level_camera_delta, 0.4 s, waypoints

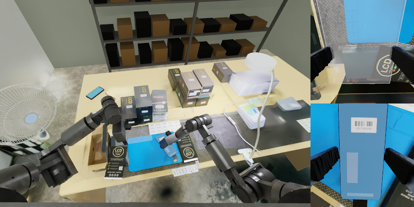R 73 844 436, -31 93 18, 81 17 56, 71. L -173 767 445, 11 99 2, 17 0 -99, 89. Base. Camera 891, 0 74 68, 100 0 0

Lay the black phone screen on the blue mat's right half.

R495516499500500500494 L500500500500500500489 B500500500
